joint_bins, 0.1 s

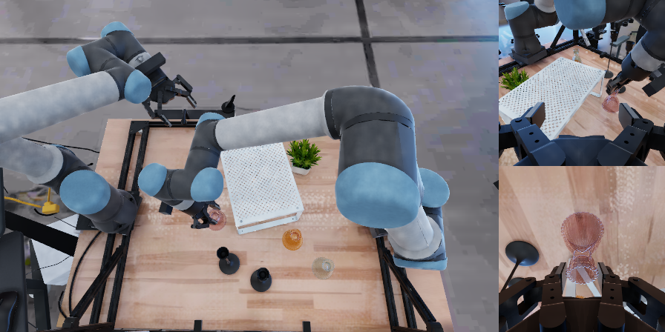R joints -201 -56 88 -98 -91 0, -30 112 122, -5 -40 -92, 99 -16 2, 36. L joints -114 -101 127 -100 -152 109, 217 197 305, -64 -62 -45, -70 72 0, 85. Camera -283 -15 1031, 42 2 -91, 1 -100 -1

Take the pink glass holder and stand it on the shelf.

128 110 151 98 123 138 0 113 126 137 92 128 96 255
